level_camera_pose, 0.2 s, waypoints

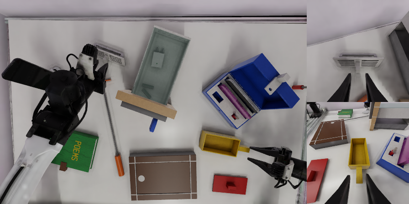R 325 533 -222, -84 52 16, 20 2 98, 36. L -188 541 79, 25 67 69, 94 1 -35, 31. Camera 599, -2 100 -8, 100 2 0
R581633194416552516520502598036 L453635270525567569594501465031

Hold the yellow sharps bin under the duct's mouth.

R581637195416552516520501598036 L453635270525567570594501465031
